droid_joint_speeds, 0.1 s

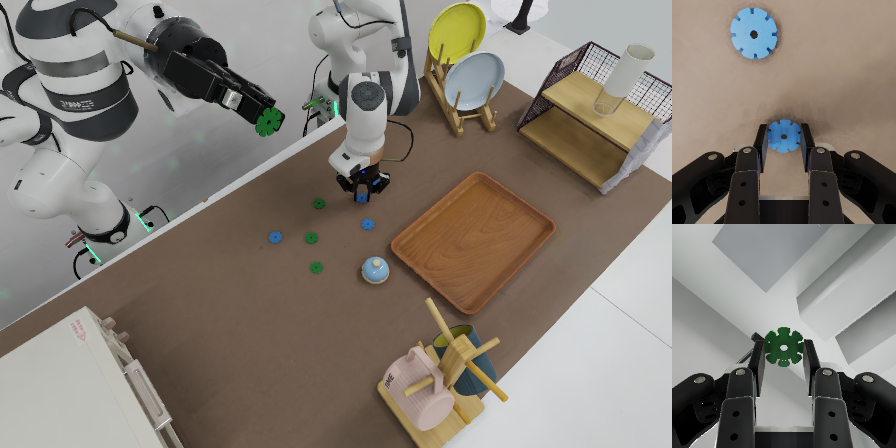R joints 34 -27 -10 -117 -103 157 -128, 558 -206 637, 100 6 6, 0 70 -71, 32. L joints -16 1 -27 -142 1 143 7, 376 138 18, 0 1 -100, -72 -70 -1, 32. Camera 877 -376 957, -42 36 -83, 65 76 -1

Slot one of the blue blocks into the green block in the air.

[0.00, 0.00, 0.00, 0.00, 0.00, 0.00, 0.00, 1.00, -0.07, -0.47, 0.17, -0.08, -0.63, -0.10, 0.63, 1.00]
